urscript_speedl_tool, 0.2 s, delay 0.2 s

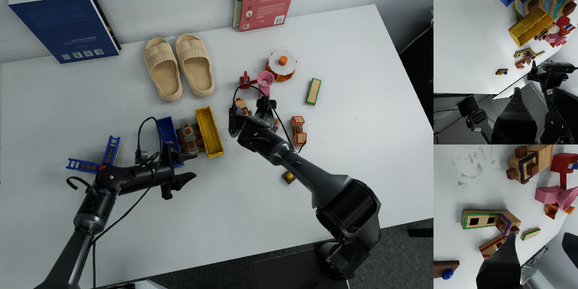R 157 824 342, 34 77 54, 1 -58 81, 66. L -64 750 173, 73 60 33, 8 -55 83, 47. Camera 930, 0 96 29, 100 0 0

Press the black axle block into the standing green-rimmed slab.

speedl(in_tool([0.033, -0.003, 0.010, 0.24, 0.12, 0.63]), a=5) # right
rq_move(73) # right
speedl(in_tool([0.000, 0.000, 0.000, 0.00, 0.00, 0.00]), a=5) # left
rq_move(134) # left
